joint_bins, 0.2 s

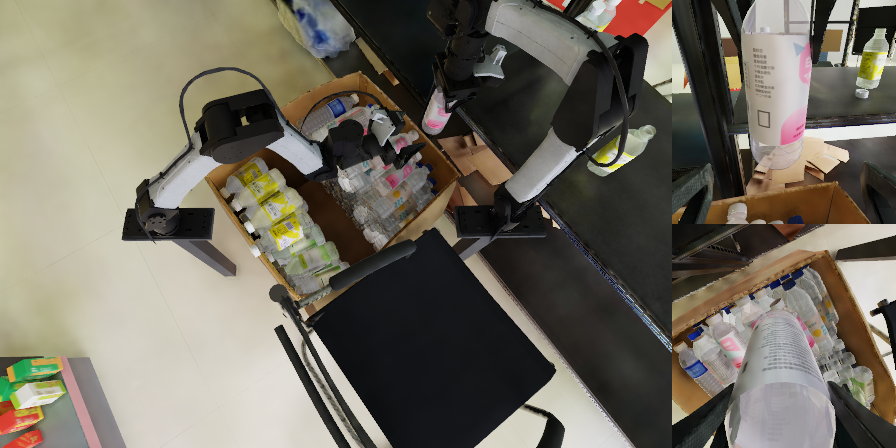R joints 31 93 81 -79 0 111, 246 -256 146, -1 -2 -100, -98 -18 1, 56. L joints -73 140 74 64 -8 -1, 206 -183 78, 42 -91 -4, -91 -42 2, 95. Camera -291 2 829, 33 -1 -94, -1 -100 0

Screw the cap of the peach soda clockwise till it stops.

144 130 131 128 128 128 118 128 128 128 128 128 128 250
